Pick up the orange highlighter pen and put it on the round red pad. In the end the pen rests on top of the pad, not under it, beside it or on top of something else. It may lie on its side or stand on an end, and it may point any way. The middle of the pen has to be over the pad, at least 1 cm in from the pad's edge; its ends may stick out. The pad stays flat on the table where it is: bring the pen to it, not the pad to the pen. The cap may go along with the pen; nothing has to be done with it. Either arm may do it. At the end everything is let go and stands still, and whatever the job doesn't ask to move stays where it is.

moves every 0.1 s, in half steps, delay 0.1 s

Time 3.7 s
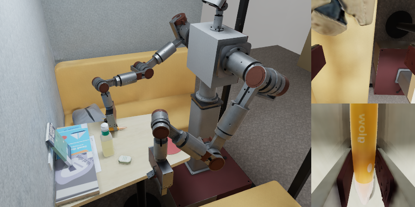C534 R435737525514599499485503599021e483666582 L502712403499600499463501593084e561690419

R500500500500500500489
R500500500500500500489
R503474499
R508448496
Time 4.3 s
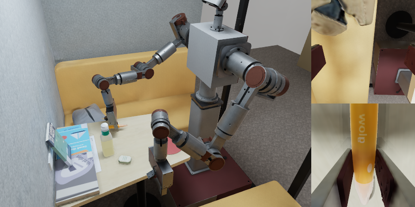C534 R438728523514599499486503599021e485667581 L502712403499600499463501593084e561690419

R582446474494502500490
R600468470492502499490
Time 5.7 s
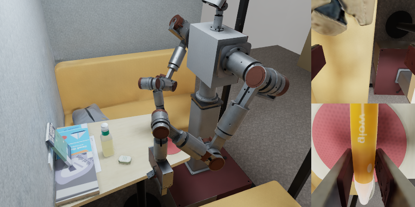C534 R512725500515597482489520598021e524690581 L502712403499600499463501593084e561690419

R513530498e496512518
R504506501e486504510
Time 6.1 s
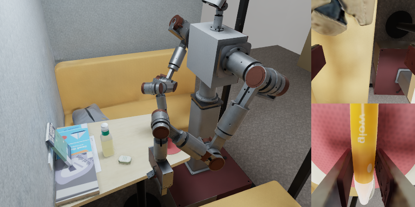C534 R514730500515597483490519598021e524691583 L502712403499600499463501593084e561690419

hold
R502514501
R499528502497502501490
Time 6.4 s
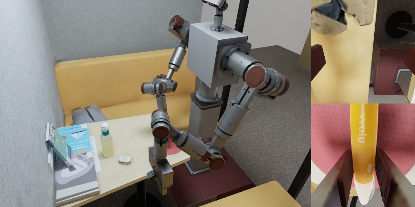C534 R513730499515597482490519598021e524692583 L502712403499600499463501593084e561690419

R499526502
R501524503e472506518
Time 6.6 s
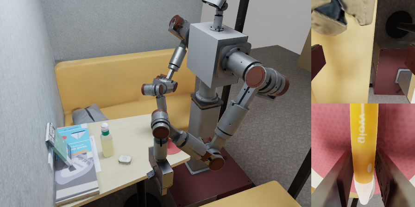C534 R513734500515597481491520598021e523693585 L502712403499600499463501593084e561690419

R499516502e462502516
R497512501
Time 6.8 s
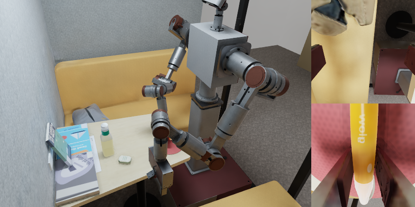C534 R514736500515597481491520597021e521693587 L502712403499600499463501593084e561690419

R499506502
hold
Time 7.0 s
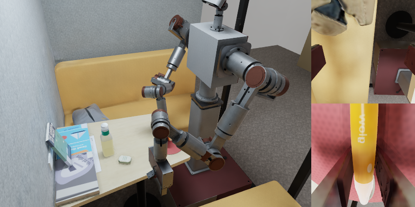C534 R513736500515597481490520597021e520693587 L502712403499600499463501593084e561690419

hold
hold
R500500500500500500517
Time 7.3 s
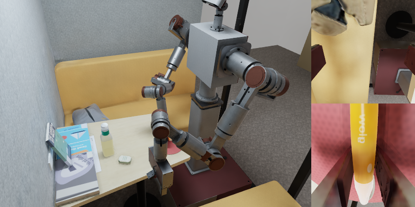C534 R513736500515597481490520597021e520693587 L502712403499600499463501593084e561690419

R500500500500500500517
R500498500500498500515
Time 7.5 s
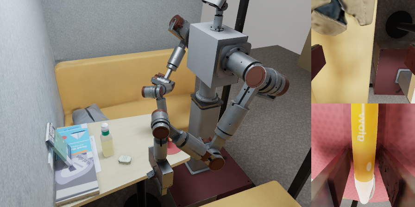C534 R514736499515597480490521597036e520693587 L502712403499600499463501593084e561690419

R500496500500500500508e471494504
R500476500500500500513e462490499
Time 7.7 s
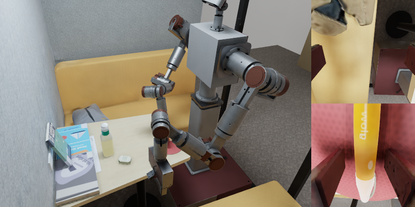C534 R514735499515597481491521597043e518693588 L502712403499600499463501593084e561690419

R497460501502500501511
R499440508
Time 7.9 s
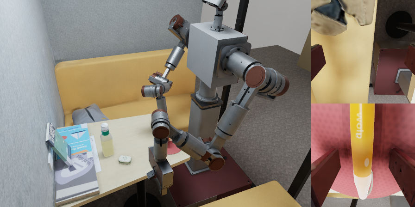C534 R513733501514597483491519598054e515692587 L502712403499600499463501593084e561690419

R503426516
R506428530e468488501
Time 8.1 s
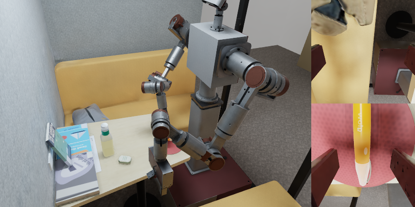C534 R513725502514597483491519598054e513690586 L502712403499600499463501593084e561690419

R508432541e464494510
R503462527
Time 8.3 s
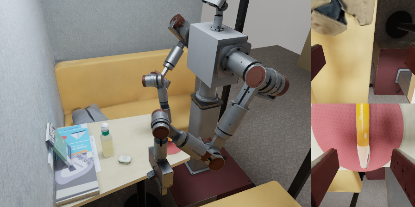C534 R515717506515597482491519598054e511689586 L502712403499600499463501593084e561690419

R499494508
hold
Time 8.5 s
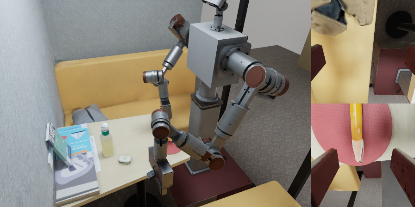C534 R515715507514597482490519598054e510689586 L502712403499600499463501593084e561690419

hold
hold
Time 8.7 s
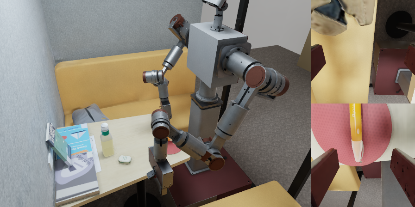C534 R515715507514597482490519598054e509689586 L502712403499600499463501593084e561690419

hold
hold
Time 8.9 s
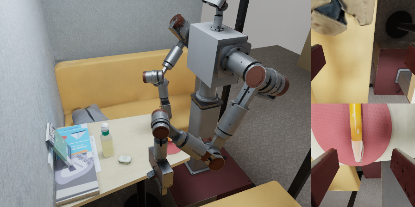C534 R515715507514597482490519598054e509689586 L502712403499600499463501593084e561690419

hold
hold
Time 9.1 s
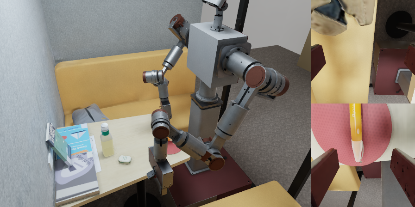C534 R515715507514597482490519598054e509689586 L502712403499600499463501593084e561690419

hold
hold
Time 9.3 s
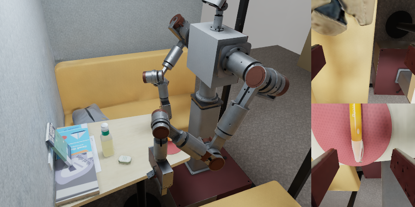C534 R515715507514597482490519598054e509689586 L502712403499600499463501593084e561690419

hold
hold
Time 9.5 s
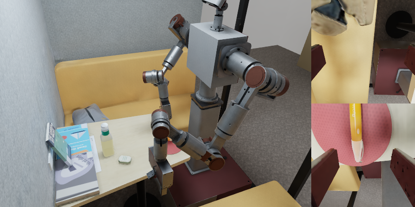C534 R515715507514597482490519598054e509689586 L502712403499600499463501593084e561690419

hold
hold
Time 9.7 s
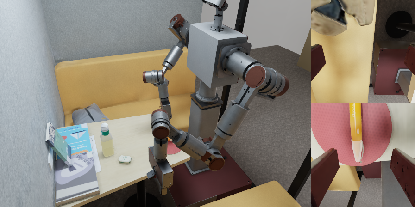C534 R515715507514597482490519598054e509689586 L502712403499600499463501593084e561690419

done
